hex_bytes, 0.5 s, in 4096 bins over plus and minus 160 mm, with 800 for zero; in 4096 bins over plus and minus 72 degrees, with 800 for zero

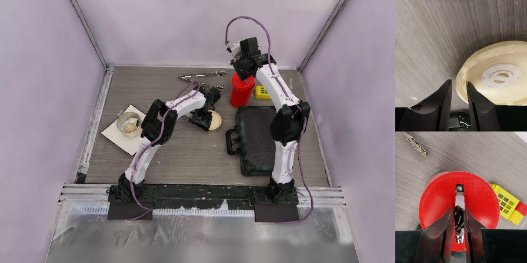R 217 776 711, -10 76 64, 84 -28 47, 11. L 56 957 527, -6 100 1, 30 1 95, 16. Camera 981, 1 88 47, 100 -1 0

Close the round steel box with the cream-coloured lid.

7888B683A80882E965FFF82D8016EC80080F7FEFFF
